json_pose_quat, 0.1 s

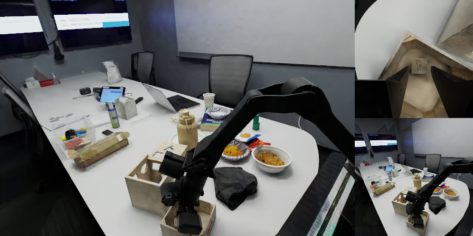R 370 295 48, 22 27 -94, 78 -62 0, 39. Camera 34 534 575, 71 -56 -42, -65 -75 -10
{"arm": {"position": [0.370, 0.295, 0.048], "rotation": [0.075, -0.887, -0.428, -0.158], "gripper": 0.039}}

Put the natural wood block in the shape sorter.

{"arm": {"position": [0.371, 0.297, 0.043], "rotation": [0.074, -0.888, -0.427, -0.157]}}
